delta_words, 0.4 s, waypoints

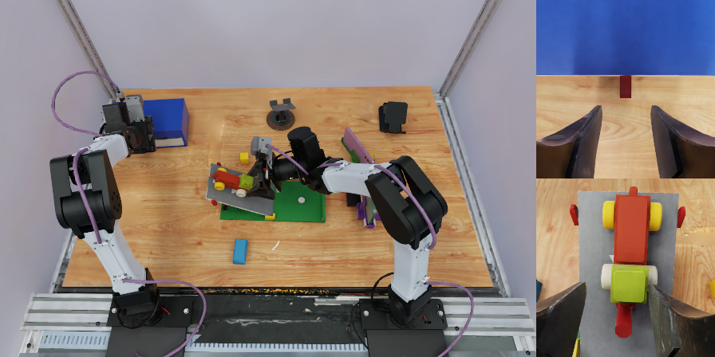R -67 850 508, -95 31 1, 2 2 100, 56. L -388 888 674, -4 70 72, 100 0 5, 41. Camera 958, -2 85 52, 100 2 0

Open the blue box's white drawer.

R right 20 up 40 away 5 tipaway 3 cw 1 tipleft 1 open 1 L right 0 tipaway 0 close 1
